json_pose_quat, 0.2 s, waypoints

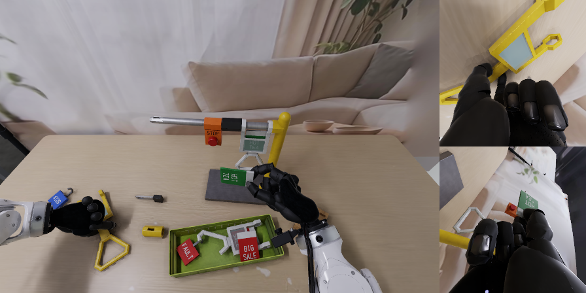R 424 -72 251, 19 92 34, -98 19 1, 1, tips 1 -145 194, 14 -150 191, -4 -123 119, -5 -129 104, 21 -117 96. L 412 353 10, -11 -8 -99, 61 -80 -1, 21, tips -14 142 202, 6 165 191, -4 127 108, 4 136 94, 15 128 80. Camera 162 -9 622, 70 1 -72, 0 -100 -1
{"right": {"position": [0.424, -0.072, 0.251], "rotation": [0.628, -0.362, 0.449, 0.522], "gripper": 0.001, "thumb": [0.001, -0.145, 0.194], "index": [0.014, -0.150, 0.191], "middle": [-0.004, -0.123, 0.119], "ring": [-0.005, -0.129, 0.104], "little": [0.021, -0.117, 0.096]}, "left": {"position": [0.412, 0.353, 0.010], "rotation": [0.019, 0.945, 0.319, -0.067], "gripper": 0.021, "thumb": [-0.014, 0.142, 0.202], "index": [0.006, 0.165, 0.191], "middle": [-0.004, 0.127, 0.108], "ring": [0.004, 0.136, 0.094], "little": [0.015, 0.128, 0.080]}}

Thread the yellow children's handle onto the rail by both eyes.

{"right": {"rotation": [0.628, -0.362, 0.450, 0.522], "gripper": 0.000}, "left": {"position": [0.413, 0.352, 0.012], "rotation": [0.020, 0.945, 0.319, -0.064], "gripper": 0.000}}
